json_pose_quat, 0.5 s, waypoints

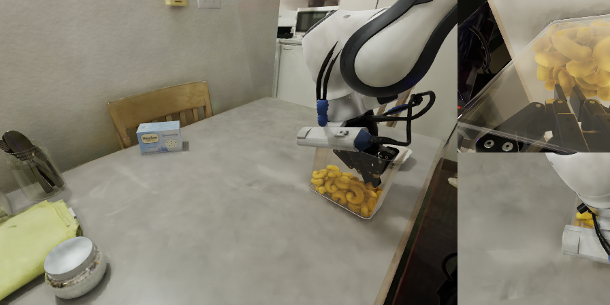R 405 -65 60, -43 -20 -88, 88 -31 -36, 13. Camera 350 437 374, 60 -61 -51, -72 -70 -2
{"arm": {"position": [0.405, -0.065, 0.060], "rotation": [0.052, -0.773, -0.586, 0.236], "gripper": 0.013}}

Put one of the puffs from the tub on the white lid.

{"arm": {"position": [0.403, -0.064, 0.100], "rotation": [0.055, -0.773, -0.585, 0.239]}}
